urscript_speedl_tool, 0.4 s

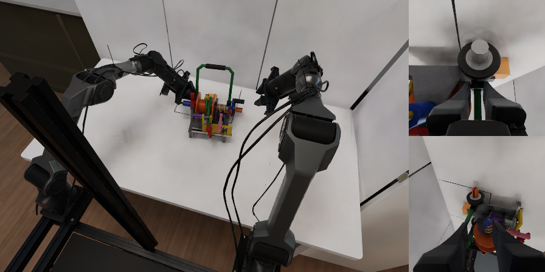R 188 622 595, -37 85 37, -20 32 -93, 37. L -34 724 694, 71 70 -12, 17 0 99, 18. Camera 799, 0 82 57, 100 0 0

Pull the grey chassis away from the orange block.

speedl(in_tool([0.006, -0.001, -0.009, 0.00, 0.00, 0.00]), a=5) # right
rq_move(158) # right
speedl(in_tool([-0.006, -0.029, 0.006, -0.03, 0.01, -0.02]), a=5) # left
rq_move(255) # left
